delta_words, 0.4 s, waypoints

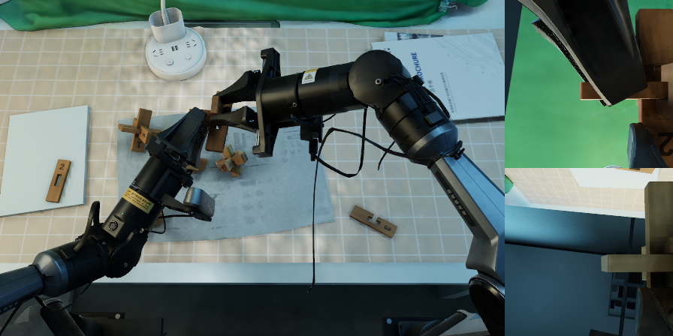R -43 541 313, -85 51 14, -8 14 -99, 25. L -79 572 310, 53 -16 83, 11 99 12, 24. Camera 855, 0 92 38, 100 0 0

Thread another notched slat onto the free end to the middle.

R left 5 down 8 away 3 tipnear 1 cw 1 close 25 L up 2 tipright 1 close 24
